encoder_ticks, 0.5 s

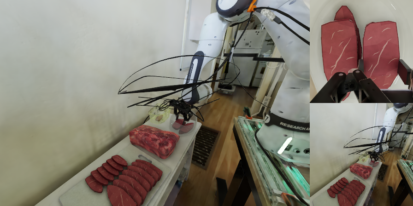R joints -28 40 2 -140 9 189 78, 421 -216 42, 13 -6 -99, 92 -37 14, 56. Camera 322 562 523, 33 -85 -41, -93 -36 1
1729,2499,2074,455,2147,4193,2930,56

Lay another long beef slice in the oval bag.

1717,2507,2083,465,2145,4187,2928,67
